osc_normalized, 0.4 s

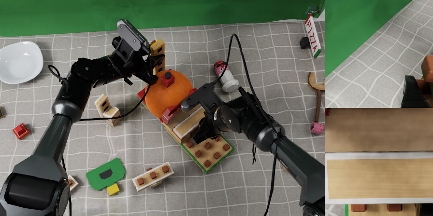R 405 -96 35, 22 15 -96, 59 -81 0, 13. L 566 25 129, 50 -71 -50, -81 -58 1, 27. Camera 94 41 929, 38 -3 -92, -7 -100 0

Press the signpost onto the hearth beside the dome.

[0.003, 0.005, 0.001, 0.000, 0.000, 0.000, 1.00, -0.027, -0.022, -0.003, -0.002, 0.004, -0.001, 0.75]
